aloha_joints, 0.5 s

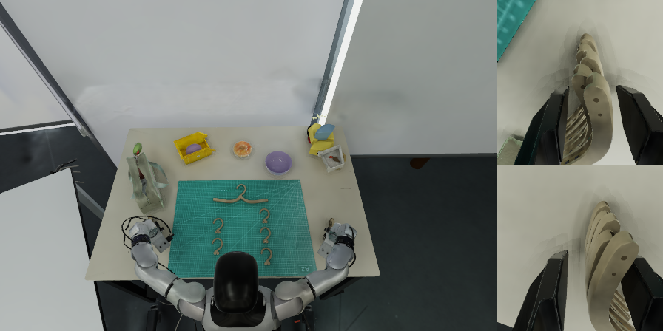R joints -68 -76 77 50 -47 -62 25, 265 -373 20, 11 -9 -99, 61 80 -1, 35. L joints -73 75 -87 50 33 -52 -33, 295 372 18, 15 14 -98, -69 73 0, 36. Camera -107 -23 1179, 55 -1 -84, -1 -100 0
[-1.280, 1.307, -1.512, 0.876, 0.582, -0.910, -0.579, 0.44, -1.194, -1.327, 1.343, 0.865, -0.817, -1.087, 0.429, 0.43]

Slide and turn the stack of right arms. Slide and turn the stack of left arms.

[-1.280, 1.307, -1.512, 0.876, 0.582, -0.909, -0.580, 0.09, -1.198, -1.323, 1.346, 0.881, -0.830, -1.094, 0.414, 0.09]
